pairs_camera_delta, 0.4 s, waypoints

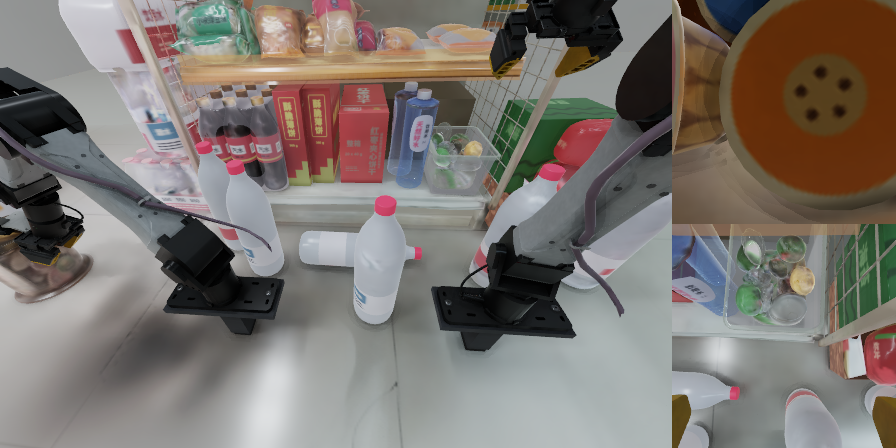R 336 -266 426, 6 30 95, 100 1 -7, 94. L -711 70 633, -45 68 59, 0 -66 76, 46. Camera 549, -4 -74 -67

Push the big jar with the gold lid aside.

R: position x=+0 y=+0 z=+0 | L: position x=-4 y=-31 z=-23 rotation rx=+0.6 ry=+0.7 rz=+2.3 grip=+44
